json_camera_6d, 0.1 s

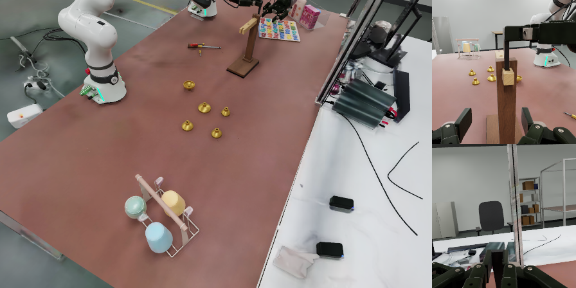R 224 -728 1203, 83 49 -28, -56 68 -47, 18. L 292 -710 1309, -67 70 -26, -74 -57 36, 70. Camera 859, 7 -59 -80
{"right": {"position": [0.224, -0.728, 1.203], "rotation": [0.040, -0.543, -0.839, -0.560, 0.683, -0.469], "gripper": 0.018}, "left": {"position": [0.292, -0.710, 1.309], "rotation": [-0.104, -0.433, -0.896, -0.739, -0.568, 0.361], "gripper": 0.070}}

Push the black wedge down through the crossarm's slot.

{"right": {"position": [0.222, -0.728, 1.201], "rotation": [0.030, -0.545, -0.838, -0.554, 0.688, -0.468], "gripper": 0.000}, "left": {"position": [0.291, -0.710, 1.309], "rotation": [-0.105, -0.432, -0.896, -0.739, -0.570, 0.361], "gripper": 0.070}}
